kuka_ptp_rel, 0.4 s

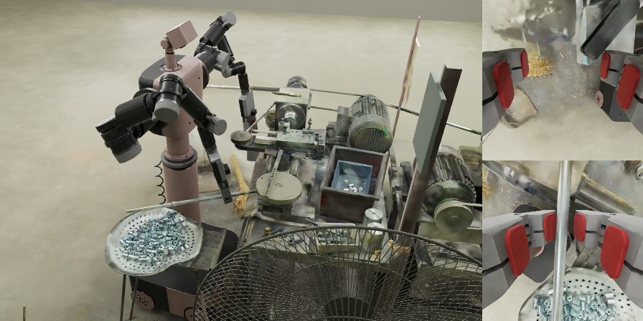R joints 28 93 120 94 -53 24 27, 286 -127 129, 17 16 -97, 57 -82 -3, 28. L joints 105 -15 127 118 107 27 -39, 138 613 -20, 18 -5 -98, 4 -100 6, 106. Camera 851 -1469 1318, -29 77 -56, 94 35 0

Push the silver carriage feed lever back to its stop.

R: PTP_REL {A1 -1.18, A2 -3.57, A3 0.06, A4 -0.46, A5 -2.83, A6 1.39, A7 -5.74}
R: GRIP(26.2)
L: GRIP(105.7)
